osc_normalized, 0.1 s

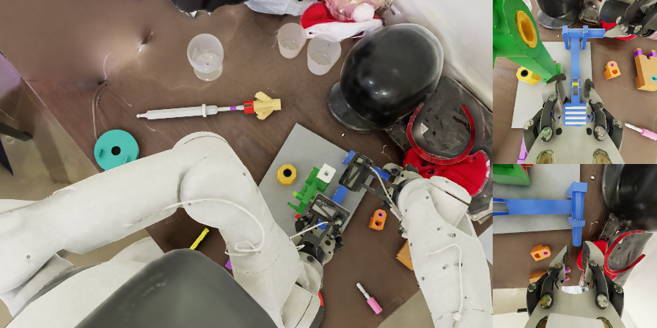R 530 -91 81, 19 31 -93, 94 23 27, 24. L 398 -50 74, 79 18 -59, 23 -97 0, 31. Camera 203 -3 1264, 13 12 -98, 69 -72 0

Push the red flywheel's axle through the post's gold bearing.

[-0.045, -0.023, 0.079, 0.010, 0.019, -0.018, 0.59, -0.095, 0.021, 0.023, -0.053, 0.040, -0.003, 0.49]
